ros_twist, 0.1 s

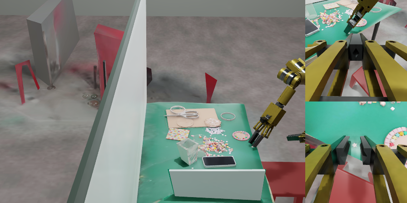R 595 -46 26, 51 23 -83, 40 -92 0, 20. L 445 43 117, 65 -59 -48, -67 -74 0, 0. Camera 1068 1618 1117, 3 -89 -46, -100 -3 0

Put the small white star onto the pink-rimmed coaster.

right_twist: {linear: {x: 0.001, y: -0.003, z: -0.014}, angular: {x: 0.00, y: 0.00, z: 0.00}}
right_gripper: {position: 0.020}
left_twist: {linear: {x: -0.010, y: -0.001, z: -0.012}, angular: {x: -0.02, y: 0.04, z: 0.01}}
left_gripper: {position: 0.000}
